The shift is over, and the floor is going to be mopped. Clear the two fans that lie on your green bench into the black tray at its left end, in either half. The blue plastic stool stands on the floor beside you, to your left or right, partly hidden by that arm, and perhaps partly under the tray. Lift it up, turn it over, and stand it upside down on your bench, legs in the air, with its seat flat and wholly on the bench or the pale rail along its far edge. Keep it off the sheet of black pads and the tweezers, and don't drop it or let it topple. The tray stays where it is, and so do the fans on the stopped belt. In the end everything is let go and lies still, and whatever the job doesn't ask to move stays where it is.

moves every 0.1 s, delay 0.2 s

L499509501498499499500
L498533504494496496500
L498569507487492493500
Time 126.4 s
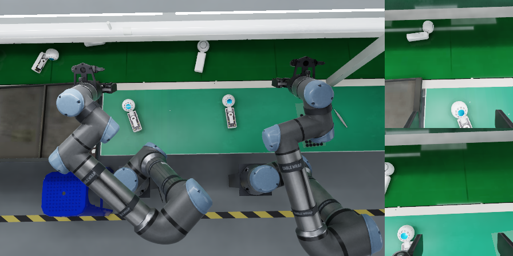C579 R595773351501588547600499499088 L412772346499587549600501501088

L502609506480487490500
L509644501474483489500
L510621498478485492500
L519635487475484494500
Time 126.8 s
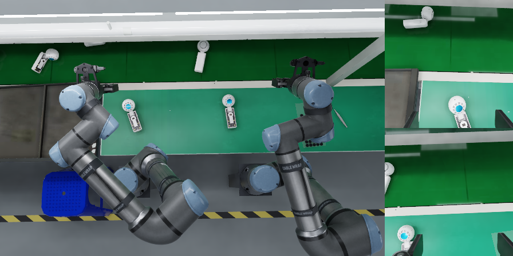C579 R595773351501588547600499499088 L411786347501591541600496507088

L526639475473483497500
L522610477479487498500
L526610467478487501500
L525598463480488502500
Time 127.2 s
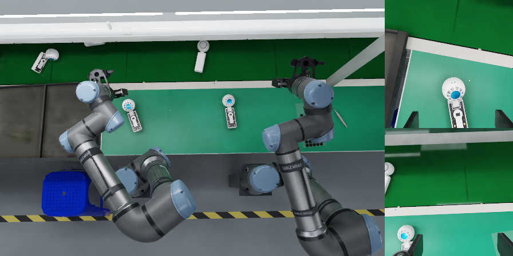C579 R595773351501588547600499499088 L416823345503598518597493523088

L522581466483490503500
L516557474488493503500
L510534483493496502500
L505518490496498501500
